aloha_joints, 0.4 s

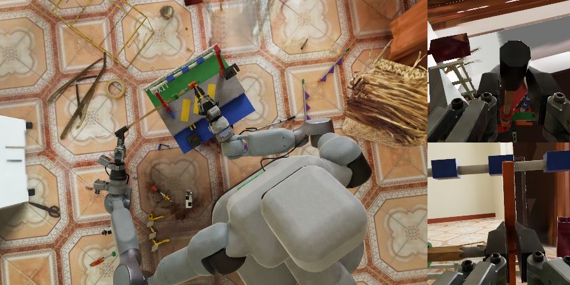R joints -52 72 -35 96 3 13 67, 499 -5 438, 97 -3 24, -2 -100 -1, 8. L joints 55 -25 13 -72 -127 22 63, 508 338 415, 74 -65 20, -26 0 96, 22. Camera 223 91 1533, 4 -3 -100, -56 -83 0
[0.965, -0.430, 0.235, -1.258, -2.219, 0.380, 1.094, 0.22, -0.908, 1.263, -0.613, 1.671, 0.059, 0.228, 1.165, 0.08]

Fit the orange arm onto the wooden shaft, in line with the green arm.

[0.965, -0.430, 0.235, -1.258, -2.219, 0.380, 1.094, 0.00, -0.902, 1.293, -0.621, 1.651, 0.051, 0.218, 1.170, 0.03]
